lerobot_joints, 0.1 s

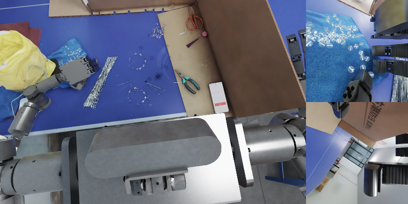R joints -157 58 -72 122 8 87 158, 263 -500 345, 94 0 -34, -34 1 -94, 124, tips -60 -28 152, -103 -169 146, -79 -190 142, -5 -90 64. L joints -98 -46 -60 72 -145 -60 -30, 436 298 14, 31 10 -94, 68 -72 15, 15, tips -57 95 116, -56 113 112, -32 136 121, -11 105 33. Camera 65 -2 910, 17 -2 -99, -12 -99 0
{"right_j1.pos": -157.3, "right_j2.pos": 58.4, "right_j3.pos": -71.8, "right_j4.pos": 121.6, "right_j5.pos": 8.3, "right_j6.pos": 86.9, "right_j7.pos": 158.5, "right_grip.pos": 100, "right_thumb_x.pos": -60.4, "right_thumb_y.pos": -28.3, "right_thumb_z.pos": 151.9, "right_index_x.pos": -102.8, "right_index_y.pos": -169.5, "right_index_z.pos": 145.9, "right_middle_x.pos": -78.6, "right_middle_y.pos": -190.2, "right_middle_z.pos": 142.2, "right_ring_x.pos": -5.5, "right_ring_y.pos": -89.9, "right_ring_z.pos": 63.8, "left_j1.pos": -98.3, "left_j2.pos": -46.4, "left_j3.pos": -60.4, "left_j4.pos": 72.5, "left_j5.pos": -145.5, "left_j6.pos": -60.2, "left_j7.pos": -30.2, "left_grip.pos": 12, "left_thumb_x.pos": -56.9, "left_thumb_y.pos": 94.6, "left_thumb_z.pos": 115.5, "left_index_x.pos": -56.1, "left_index_y.pos": 112.8, "left_index_z.pos": 111.8, "left_middle_x.pos": -31.9, "left_middle_y.pos": 135.8, "left_middle_z.pos": 120.9, "left_ring_x.pos": -11.1, "left_ring_y.pos": 105.1, "left_ring_z.pos": 32.6}

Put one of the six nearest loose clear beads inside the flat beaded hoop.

{"right_j1.pos": -157.3, "right_j2.pos": 58.4, "right_j3.pos": -71.8, "right_j4.pos": 121.6, "right_j5.pos": 8.3, "right_j6.pos": 86.9, "right_j7.pos": 158.5, "right_grip.pos": 100, "right_thumb_x.pos": -60.4, "right_thumb_y.pos": -28.3, "right_thumb_z.pos": 151.9, "right_index_x.pos": -102.8, "right_index_y.pos": -169.5, "right_index_z.pos": 145.9, "right_middle_x.pos": -78.6, "right_middle_y.pos": -190.3, "right_middle_z.pos": 142.1, "right_ring_x.pos": -5.5, "right_ring_y.pos": -89.9, "right_ring_z.pos": 63.8, "left_j1.pos": -98.3, "left_j2.pos": -46.7, "left_j3.pos": -60.4, "left_j4.pos": 72.0, "left_j5.pos": -145.3, "left_j6.pos": -60.5, "left_j7.pos": -29.7, "left_grip.pos": 13, "left_thumb_x.pos": -56.9, "left_thumb_y.pos": 94.6, "left_thumb_z.pos": 115.4, "left_index_x.pos": -56.1, "left_index_y.pos": 112.8, "left_index_z.pos": 111.8, "left_middle_x.pos": -31.9, "left_middle_y.pos": 135.8, "left_middle_z.pos": 120.9, "left_ring_x.pos": -11.3, "left_ring_y.pos": 105.1, "left_ring_z.pos": 32.3}
